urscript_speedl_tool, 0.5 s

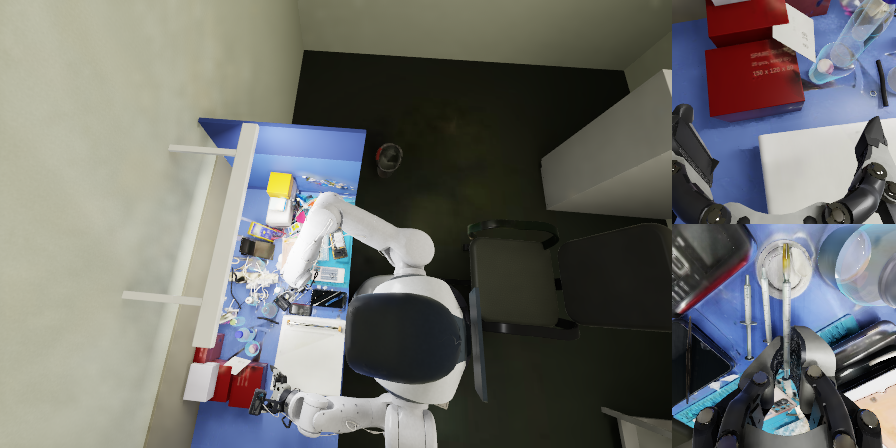R -190 1291 97, -14 98 -16, -76 0 65, 5. L -269 1139 -265, -78 59 18, 24 2 97, 121. Camera 1329, -1 95 30, 100 1 0

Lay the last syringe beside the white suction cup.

speedl(in_tool([-0.001, 0.000, 0.024, 0.01, -0.01, -0.01]), a=5) # right
rq_move(255) # right
speedl(in_tool([0.000, 0.000, 0.000, 0.00, 0.00, 0.00]), a=5) # left
rq_move(0) # left
